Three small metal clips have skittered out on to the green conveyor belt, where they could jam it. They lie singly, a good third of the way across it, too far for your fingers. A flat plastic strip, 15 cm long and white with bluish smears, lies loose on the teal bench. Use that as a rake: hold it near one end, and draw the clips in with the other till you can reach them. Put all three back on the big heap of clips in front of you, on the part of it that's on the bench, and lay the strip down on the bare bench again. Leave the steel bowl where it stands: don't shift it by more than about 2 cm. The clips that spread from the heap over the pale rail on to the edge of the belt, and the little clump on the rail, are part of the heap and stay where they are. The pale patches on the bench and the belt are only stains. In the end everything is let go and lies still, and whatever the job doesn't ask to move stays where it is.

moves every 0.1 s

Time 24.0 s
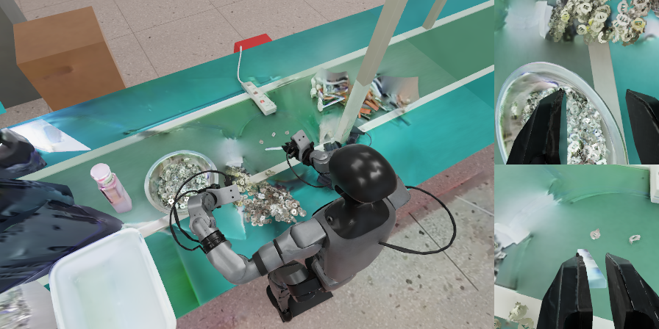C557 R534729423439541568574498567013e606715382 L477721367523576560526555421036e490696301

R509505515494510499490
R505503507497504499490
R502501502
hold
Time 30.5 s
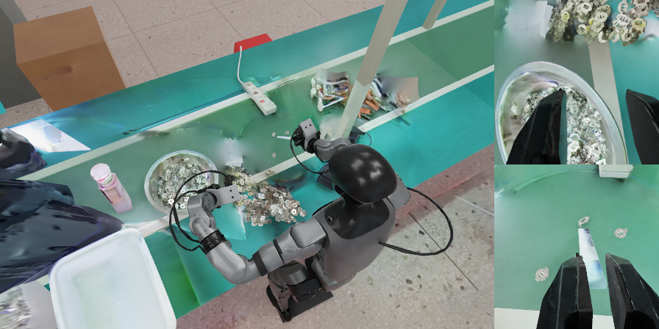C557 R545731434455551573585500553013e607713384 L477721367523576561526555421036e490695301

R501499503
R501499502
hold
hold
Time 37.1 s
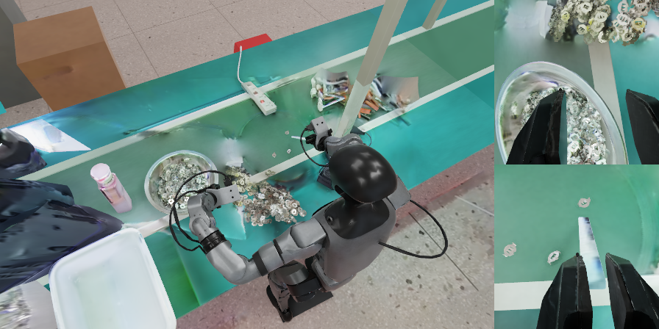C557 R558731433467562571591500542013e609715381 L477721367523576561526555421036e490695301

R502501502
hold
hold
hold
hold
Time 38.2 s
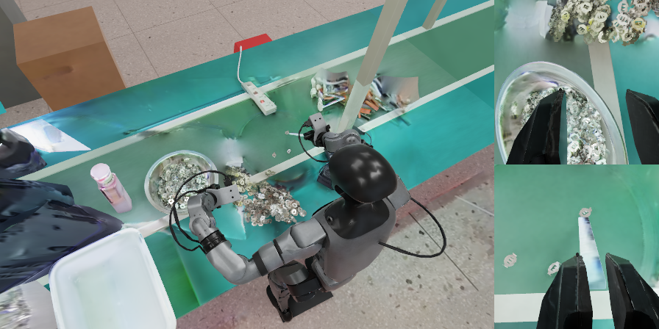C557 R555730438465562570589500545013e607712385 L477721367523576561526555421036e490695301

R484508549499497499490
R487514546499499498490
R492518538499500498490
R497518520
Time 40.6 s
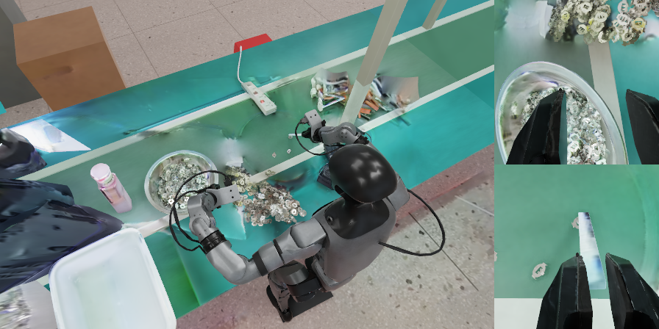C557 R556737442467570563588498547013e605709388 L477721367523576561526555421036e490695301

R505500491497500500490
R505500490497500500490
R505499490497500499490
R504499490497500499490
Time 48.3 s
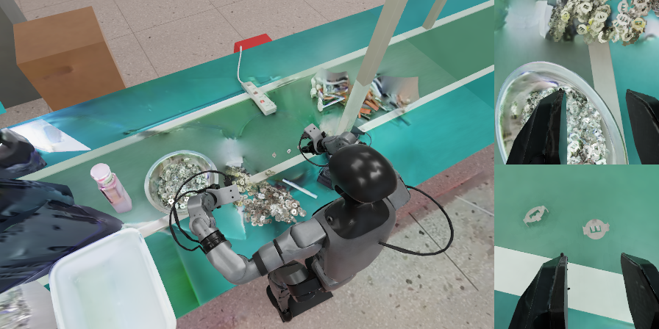C557 R558754437458576549576500565032e609711385 L477721367523576561526555421036e490695301

R499493506
R499494505
R500495504
R500497503
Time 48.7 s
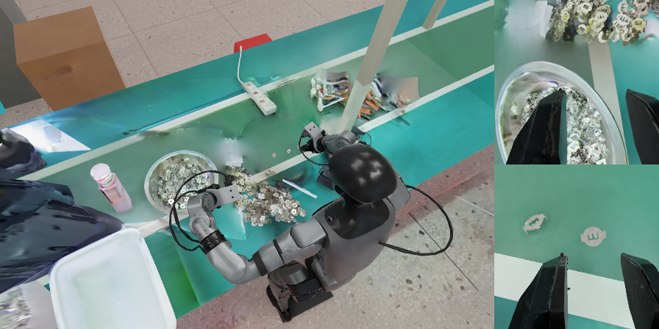C557 R558753438458576550576500565032e608710386 L477721367523576561526555421036e490695301

R501499501
R501499501
hold
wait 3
R496508505501500501500
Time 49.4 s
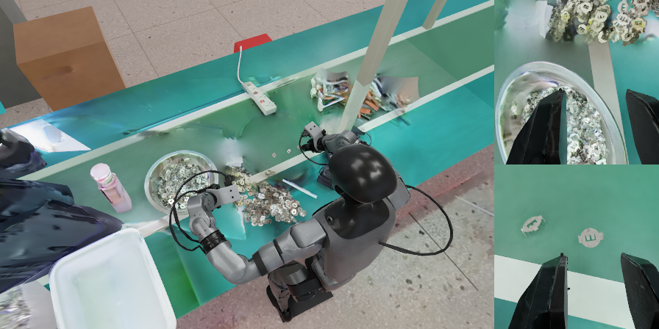C557 R558753439457575550576500565032e608710386 L477721367523576561526555421036e490695301

R493516510
R494523512
R496525509
R499522504
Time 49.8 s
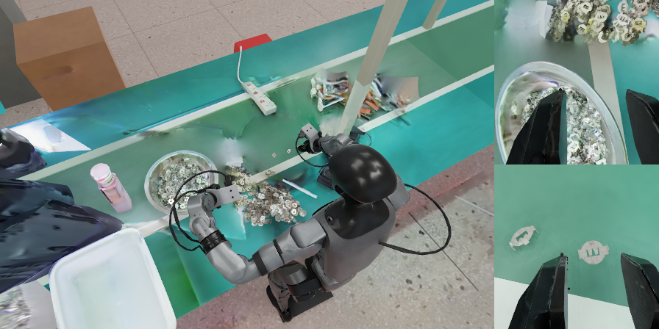C557 R556760442457574551577501564032e604711386 L477721367523576561526555421036e490695301

R501517502
R501510500501500499495
R500506499500500499495
R499504498500500499495
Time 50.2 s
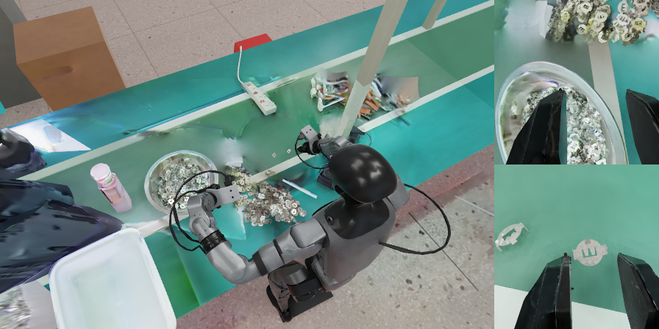C557 R556762443457574552577500564027e602712386 L477721367523576561526555421036e490695301

R500504498499500499495
R500504498500500499495
R500504498500500499495
R500503498500500499495
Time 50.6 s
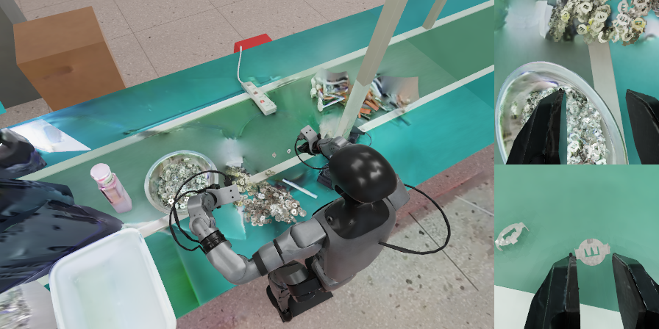C557 R556762443457574552577500564020e602712386 L477721367523576561526555421036e490695301

R500503498499500499495
R500503497499499500495
R500503498499499500495
R501503498
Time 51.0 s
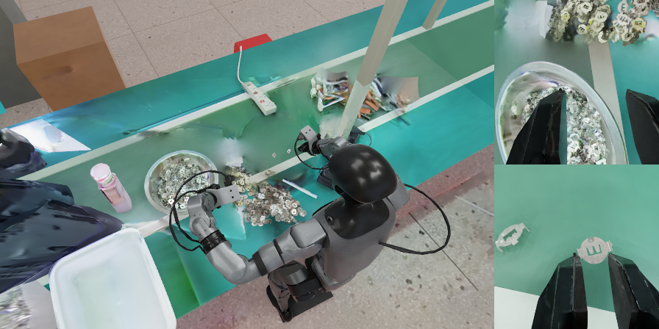C557 R556762443457574552577500564016e602712386 L477721367523576561526555421036e490695301

R501503498
R501503498
R501503498
R501503498
R501502498
R501502498
R501502499
R501502499
R501502499
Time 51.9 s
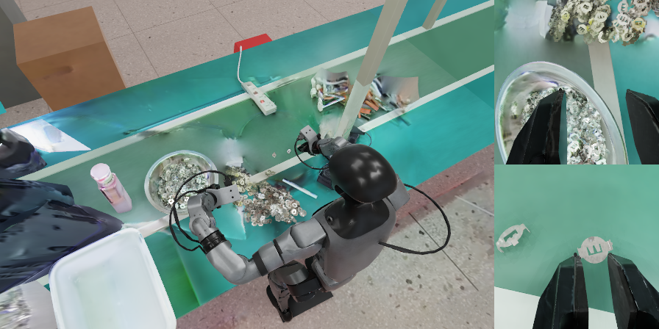C557 R555762443456573552577500564015e602712386 L477721367523576561526555421036e490695301

R501502499
R501502499
R501501499
R501502499
R501502499
R501501499
hold
R501496499499500499495
R501490499499500499508
R501484500500501500508
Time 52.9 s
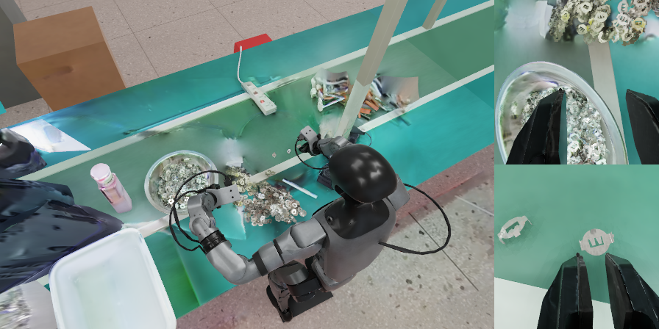C557 R556762442458576550576499565012e603712386 L477721367523576561526555421036e490695301

R499478502501501501508
R496478506503501503500
R494480509504501504500
R493483510504501504508
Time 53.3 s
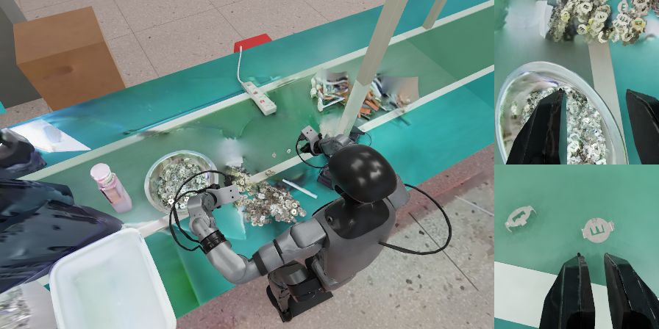C557 R557761440459577548576500565011e604711386 L477721367523576561526555421036e490695301

R495485510504501503500
R495485510504501503500
R494484511505501504508
R495488508504501504500
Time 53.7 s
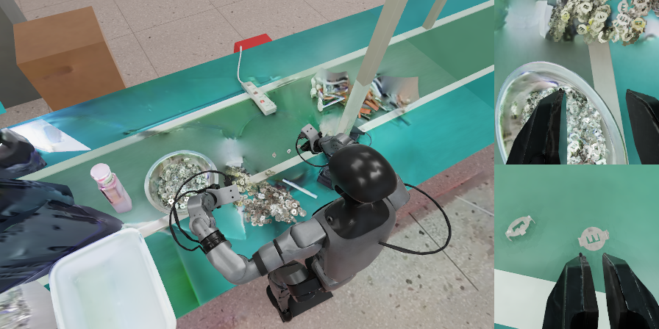C557 R557759442458576550577499564009e604711386 L477721367523576561526555421036e490695301

R496492505503500502500
R498495503501500501508
R500498502
hold
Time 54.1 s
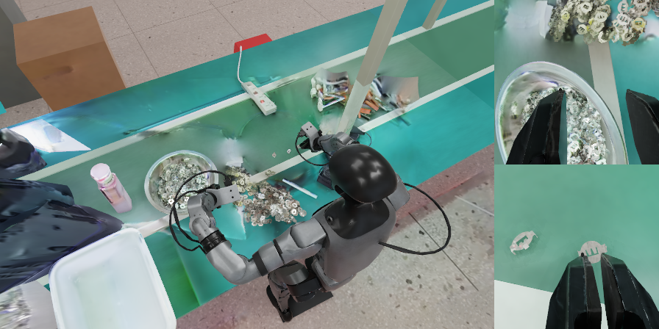C557 R556757443457574552577499564007e604710387 L477721367523576561526555421036e490695301

hold
hold
hold
R500500500500500500526
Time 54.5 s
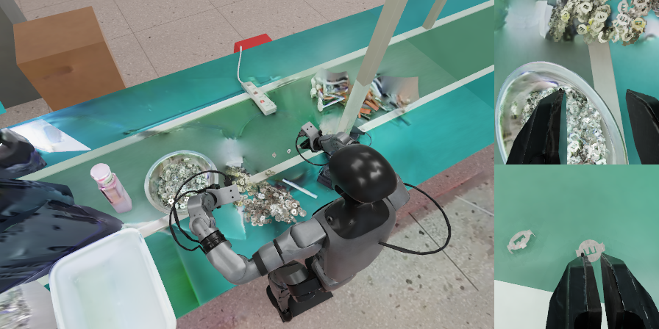C557 R556757443458574552577499564012e604710387 L477721367523576561526555421036e490695301

R500500499500500500526
R500500500500500500515
hold
hold
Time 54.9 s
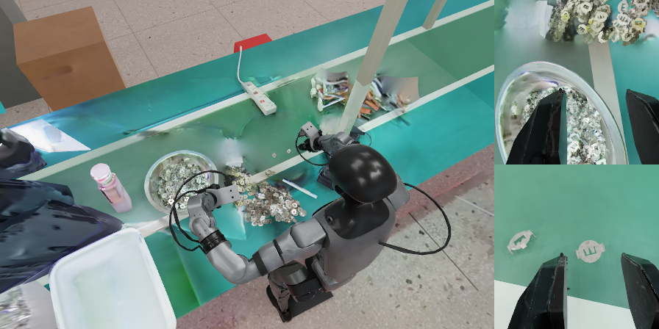C557 R556757443458574552577499564032e604710387 L477721367523576561526555421036e490695301

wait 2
R501493497
R503486496
R506486491
R508491488
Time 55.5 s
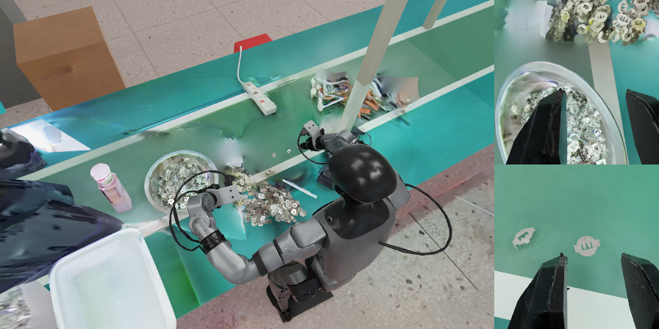C557 R558754441458575552577499564032e607710386 L477721367523576561526555421036e490695301

R505495491
R500496496
R499498499
hold
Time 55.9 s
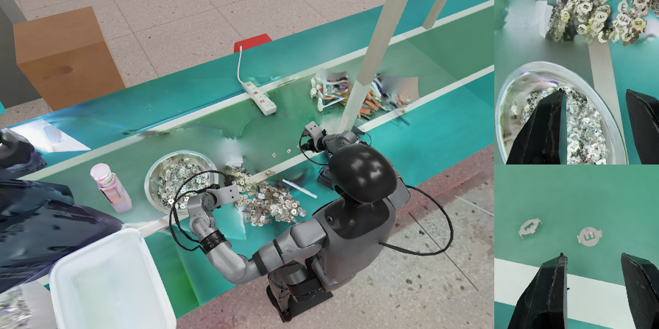C557 R559753439457574551577499564032e608710386 L477721367523576561526555421036e490695301

hold
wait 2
R496509505
R492518511500502500500
R492524513
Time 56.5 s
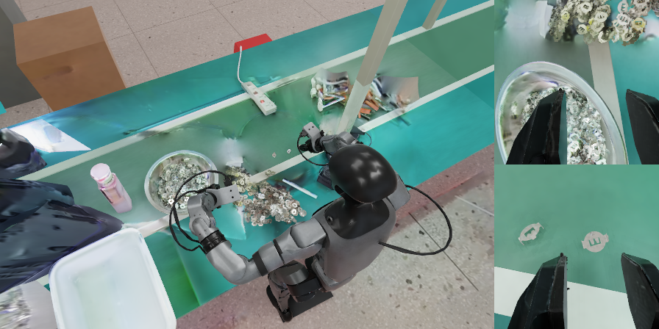C557 R556756441457575551578502563032e606711386 L477721367523576561526555421036e490695301

R495525512501502499500
R499521508
R500516504
R501508502502499498495
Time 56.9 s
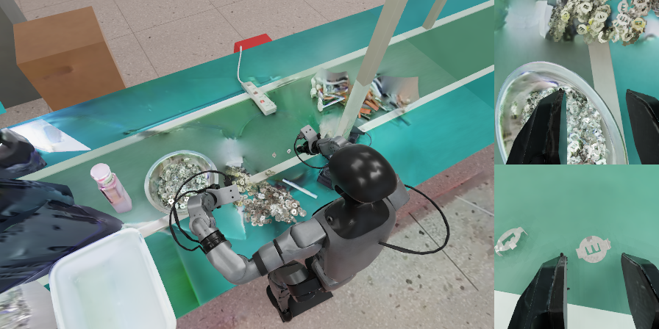C557 R556762444458574553579501561031e601712386 L477721367523576561526555421036e490695301

R500505500501499498495
R500505498500499498495
R499505497499499498495
R499505496499498498495
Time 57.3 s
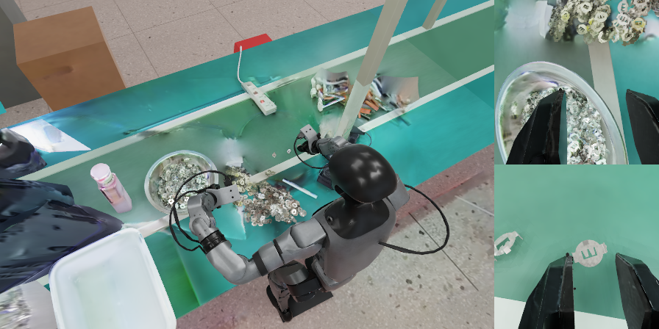C557 R556762444459573554579500561024e601712386 L477721367523576561526555421036e490695301

R499506496499498498495
R500506496499499499495
R501505496498499499495
R501505496498499499495
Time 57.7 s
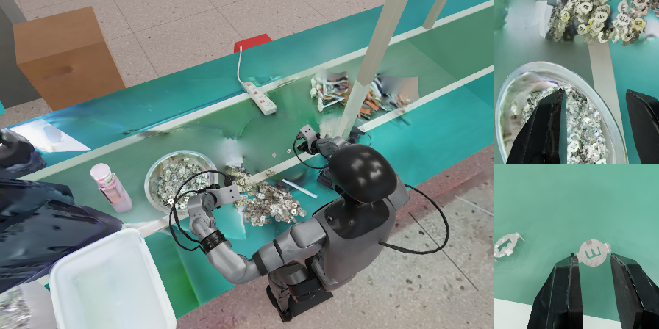C557 R555762444458573554579499562019e600712386 L477721367523576561526555421036e490695301

R501505496498500499495
R501505497
R501504497
R501504497
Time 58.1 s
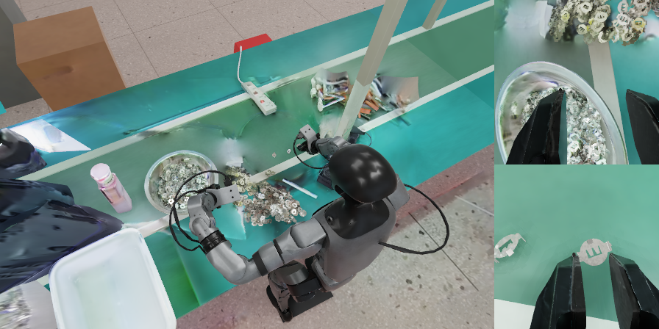C557 R555762444458573554579500562017e600712386 L477721367523576561526555421036e490695301

R501504497
R501504497
R501504497
R501504497
R501504497
R501504497
R502504497
R501504497
R501499497499500499495
R502493497499500499508
R501487497
R501481500500501501495
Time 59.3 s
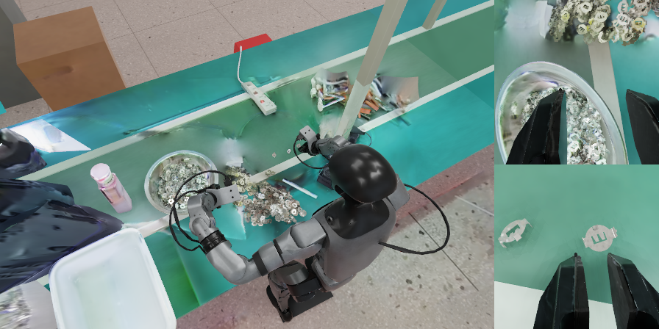C557 R556762442460577551578499563014e601712386 L477721367523576561526555421036e490695301

R499481504501501502495
R497483508503501503495
R498488508503501503500
R497487509504501503500
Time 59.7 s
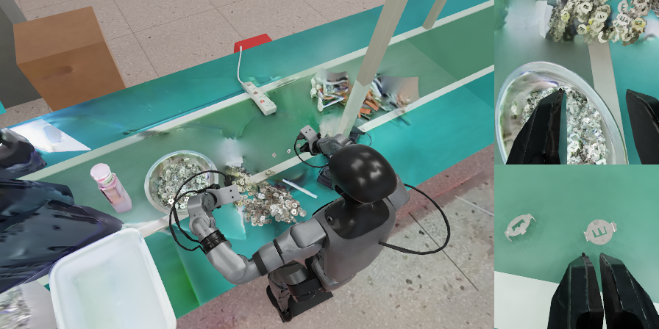C557 R556761441460577549578500563005e602711386 L477721367523576561526555421036e490695301

R497487510504501503500
R498488509504501503500
R498490508503501502500
R498493505
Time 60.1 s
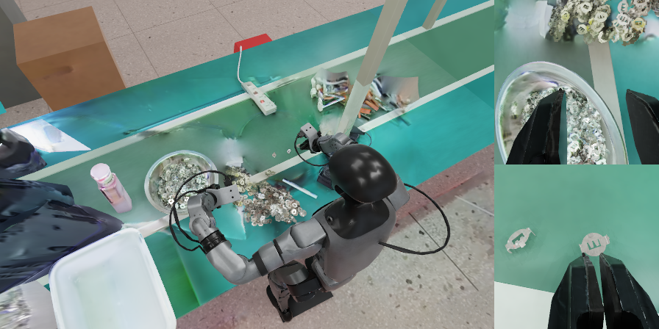C557 R556758443459575552578500562005e603711387 L477721367523576561526555421036e490695301

R499497502
hold
hold
R500500500500500500527
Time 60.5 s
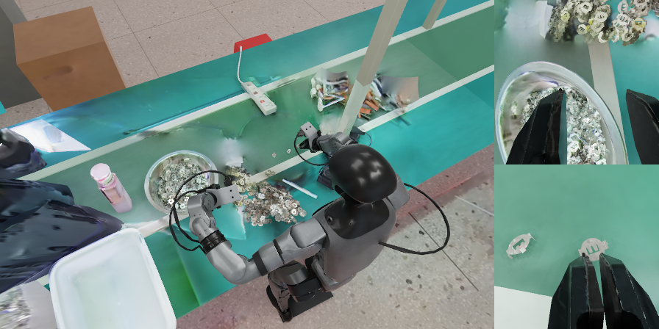C557 R556758443459575552578499562011e602710387 L477721367523576561526555421036e490695301

R500500500500500500527
R500500500500500500516
hold
hold
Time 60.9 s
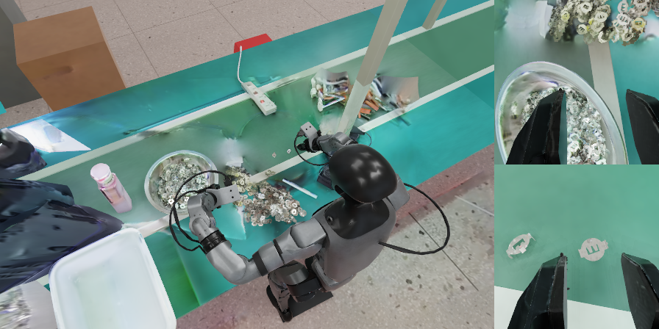C557 R556758443459575552578499562032e603710387 L477721367523576561526555421036e490695301

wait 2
R502493498
R504486496
R506487490
R507492486
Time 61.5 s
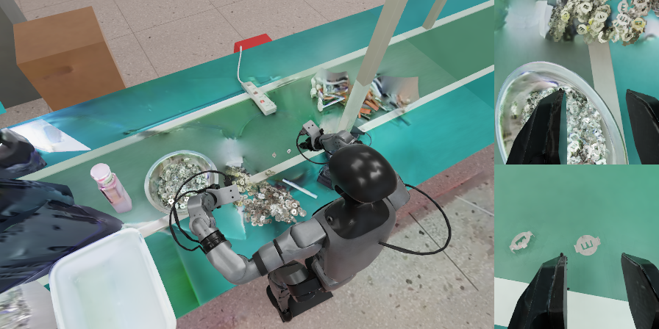C557 R558754442459575553579499562032e606710386 L477721367523576561526555421036e490695301

R504496490
R501497495
hold
hold
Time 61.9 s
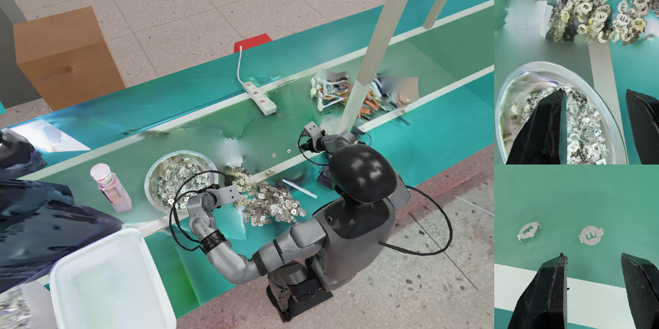C557 R558753440459574553578499562032e608711385 L477721367523576561526555421036e490695301

hold
hold
hold
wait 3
R496508506500497500500
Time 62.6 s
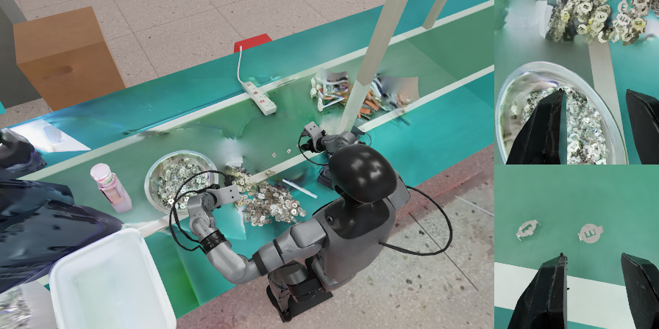C557 R558754440458575552578500562032e607711386 L477721367523576561526555421036e490695301

R492516511500495500500
R492522514501494499500
R493525512500494499500
R499522508501496498500
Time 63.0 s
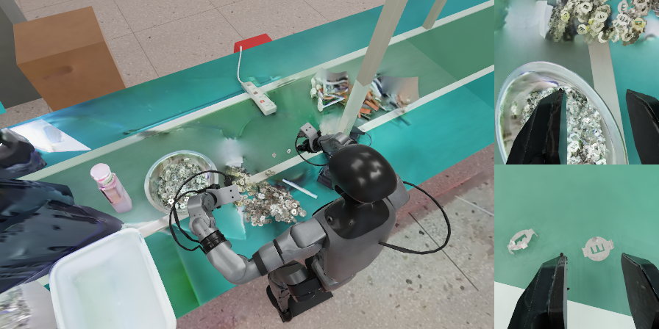C557 R555761443455575548575502567032e602710387 L477721367523576561526555421036e490695301

R501518504501498498500
R501510501501499499495
R500507499500499498495
R501507497499498498495
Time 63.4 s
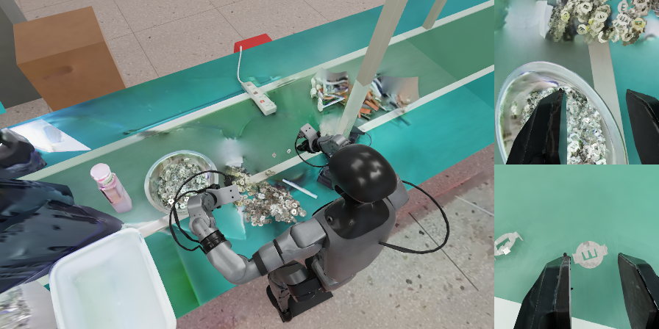C557 R555762445454574550575501567028e600710387 L477721367523576561526555421036e490695301

R500507496499498498495
R501507495499498498495
R500507495499498498495
R500507494498499498495
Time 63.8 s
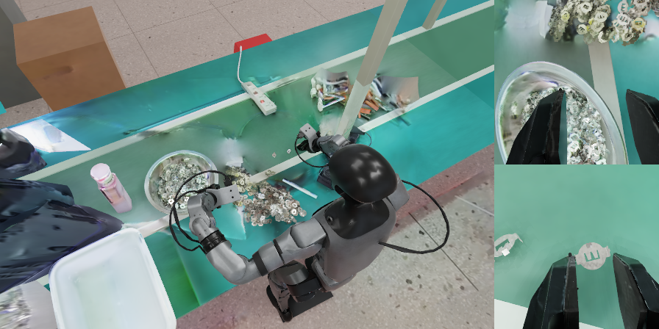C557 R555762446454573550574500567022e599710387 L477721367523576561526555421036e490695301

R501507495498499498495
R501506495498500499495
R501506495498500499495
R501505495498500499495
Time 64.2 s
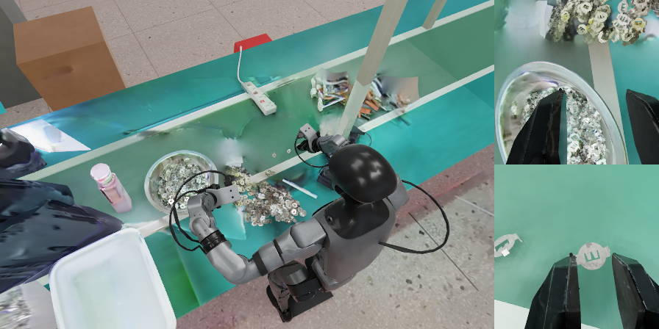C557 R555762446454573551574499568021e599710387 L477721367523576561526555421036e490695301

R501505496498500499508
R501505496
R501505496
R501505496
R501505496
R501505496
R501505496
R501505496
R501505496
R501505496
R501495495
